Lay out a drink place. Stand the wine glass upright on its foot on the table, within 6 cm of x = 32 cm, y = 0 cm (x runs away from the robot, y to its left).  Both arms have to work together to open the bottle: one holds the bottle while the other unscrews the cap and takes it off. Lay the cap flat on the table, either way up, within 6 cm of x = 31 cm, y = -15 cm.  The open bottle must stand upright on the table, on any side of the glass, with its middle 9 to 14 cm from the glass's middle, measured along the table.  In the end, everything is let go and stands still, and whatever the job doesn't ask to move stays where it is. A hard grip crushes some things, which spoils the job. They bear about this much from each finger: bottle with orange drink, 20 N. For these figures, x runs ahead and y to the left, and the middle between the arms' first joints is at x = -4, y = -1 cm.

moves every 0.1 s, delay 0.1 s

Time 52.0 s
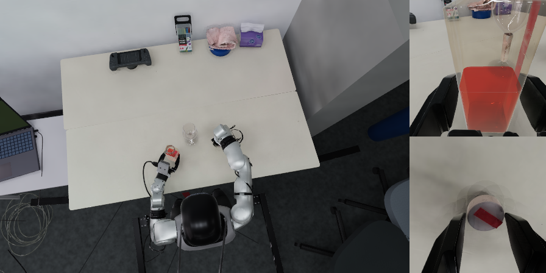C576 R514804315497600497418496443038e527740282 L461791302537515592593499463055e448785214

R506509503501500497500 L503503499
R506509502501500497500 L503504499
R506507503502499497500 L503504499
R506504502502499497500 L503504499
R504502502 L503504499
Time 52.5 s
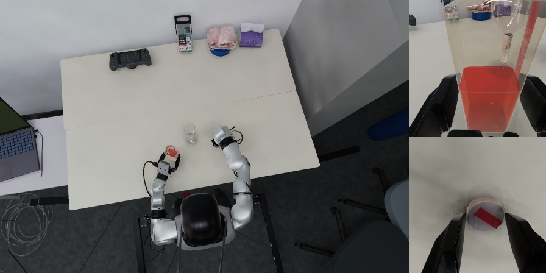C576 R515807315498600498418497443038e526743282 L461791302537513592593499462055e448785214

R503501501e497497500 L503504499
R504501501 L503504499
R504500501 L503504499
R504500501 L503504499
R502500501 L502504499
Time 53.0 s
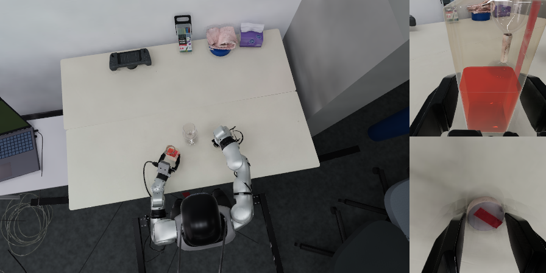C576 R515807315499600499418499442038e526742282 L461791302538513592592500462055e448785214

L502503499
L501503499
L501503499
L500503499
L500503499
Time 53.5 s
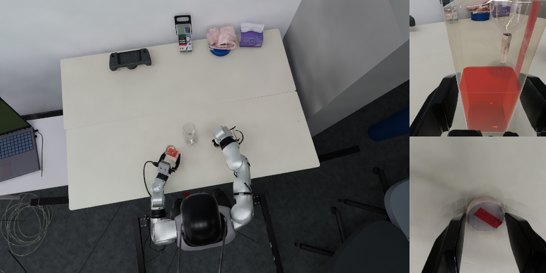C576 R516807315500600499418499442038e526742282 L462791302538513592592500462055e449785214

L500502499
L500502499
L500502499
hold
R500500500500500500518 L500501499500500500526
R500500500500500500518 L500501499500500500526
R500500500500500500511 L498493502503499500516
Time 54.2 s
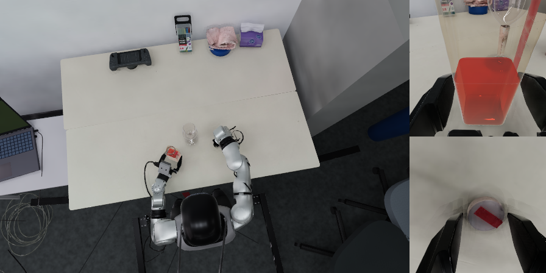C576 R516807315500600499418499442049e526742282 L462794301539517590592498460071e449785213

L498491503504499500500
L498493503503499500500
L499495502
L500497501
R500493499 L498496494
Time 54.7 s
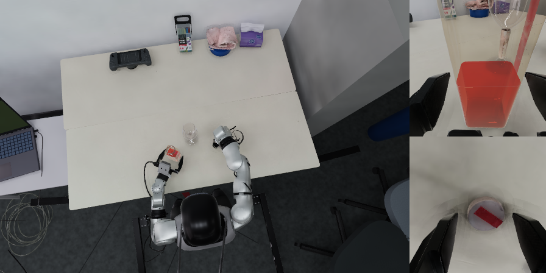C576 R516807315500600499418499442055e527741282 L462793302539514591592499461080e448785212

R500486498 L495494487
R499479495 L492491479
R498478493 L491490478
R498480493 L492490479
R497489494 L495494487
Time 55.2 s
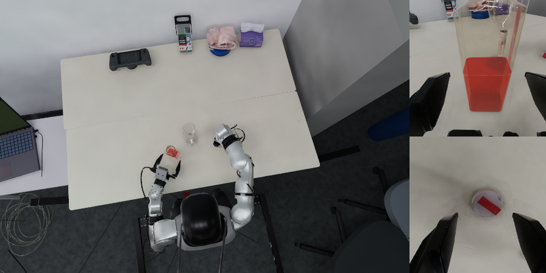C576 R517800315501600500418501443055e530737282 L459790295538514592592500462080e448783207

R498491495 L496495490
R498490496 L496496490
R498489496 L496497489
R498491496 L497498490
R498492497 L497498491
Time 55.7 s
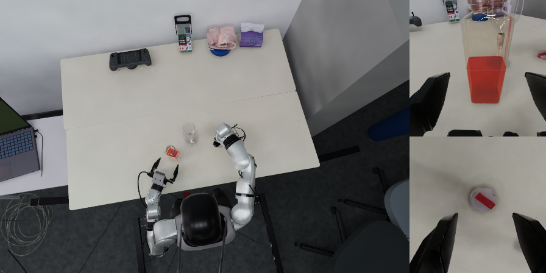C576 R517795314501600500418501443055e531733282 L457787290538513592592500462080e447781202

R498492497e499489499 L497499491
R499492497e499489498 L496498492
R500495496 L497498492
R501500496 L498499495
R499500498 L499500497
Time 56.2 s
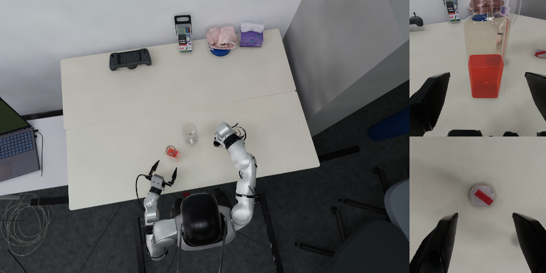C576 R517792314501600500418501442055e531730281 L456786287538514592592500462080e447780199

L500501498
L500502498
L500502498
L500502499
L500502499
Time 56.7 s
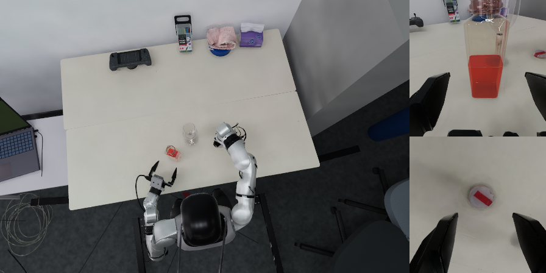C576 R517792313501600499418500443055e531730281 L456786287538513592592500462080e447780199

L500502499
L499502499
hold
hold
hold
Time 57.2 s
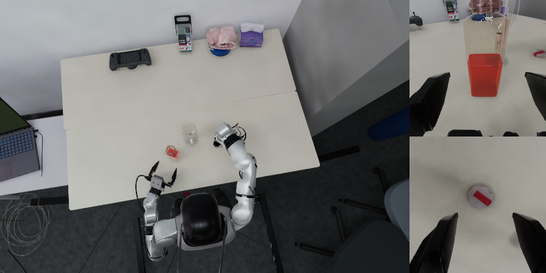C576 R516792313500600499418500443055e531730281 L456786287538514591592499462080e447780199

hold
hold
hold
hold
hold
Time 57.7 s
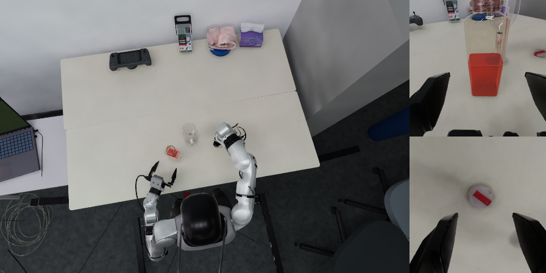C576 R516792313500600499418500443055e531730281 L455786287538514591592499462080e447780199

hold
hold
hold
hold
hold
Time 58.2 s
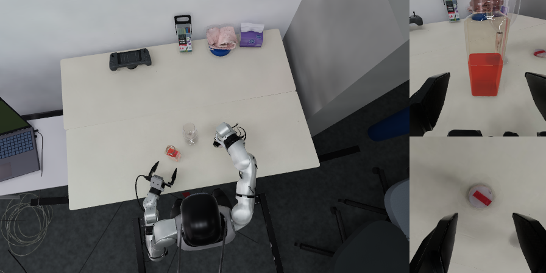C576 R516792313500600499418500443055e531730281 L455786287538514591592499462080e447780199

hold
hold
hold
hold
hold
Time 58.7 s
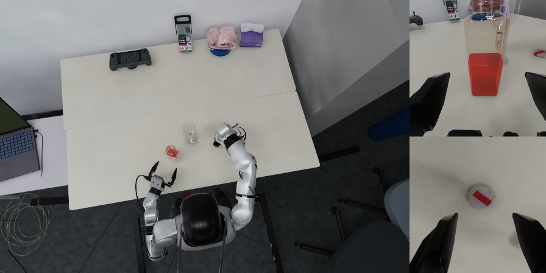C576 R516792313500600499418500443055e531730281 L455786287538514591592499462080e447780199

done
